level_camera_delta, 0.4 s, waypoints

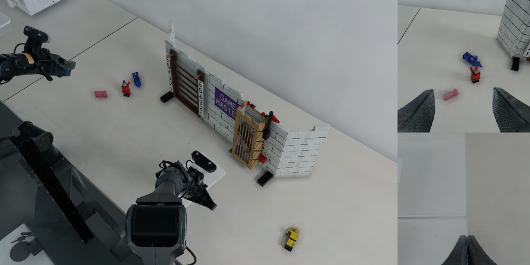R -8 947 504, 28 91 29, 72 0 -69, 2. L -407 720 818, 39 58 72, 88 0 -48, 55. Camera 1010, -1 79 61, 100 1 0

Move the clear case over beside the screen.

R596486412505579487498 L500500500500500500501
